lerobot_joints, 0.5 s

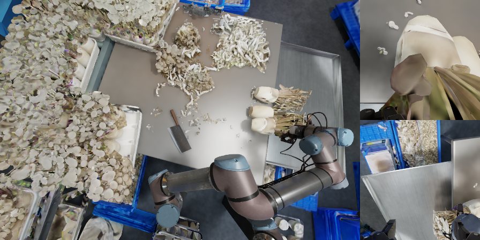R joints 45 -128 110 -94 -70 -41, 370 -358 428, 49 -1 -87, 0 100 -1, 87. L joints 41 -39 47 -87 -73 28, 662 -138 109, 10 33 -94, 97 18 17, 69. Camera 334 371 1026, 16 8 -98, 38 -92 -1
{"right_j1.pos": 45.1, "right_j2.pos": -127.7, "right_j3.pos": 109.5, "right_j4.pos": -93.5, "right_j5.pos": -70.2, "right_j6.pos": -40.7, "right_grip.pos": 99, "left_j1.pos": 40.7, "left_j2.pos": -39.0, "left_j3.pos": 46.9, "left_j4.pos": -86.7, "left_j5.pos": -72.5, "left_j6.pos": 27.9, "left_grip.pos": 78}

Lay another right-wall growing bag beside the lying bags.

{"right_j1.pos": 45.1, "right_j2.pos": -127.7, "right_j3.pos": 109.5, "right_j4.pos": -93.5, "right_j5.pos": -70.2, "right_j6.pos": -40.7, "right_grip.pos": 99, "left_j1.pos": 40.5, "left_j2.pos": -36.9, "left_j3.pos": 48.6, "left_j4.pos": -90.3, "left_j5.pos": -72.5, "left_j6.pos": 27.7, "left_grip.pos": 34}
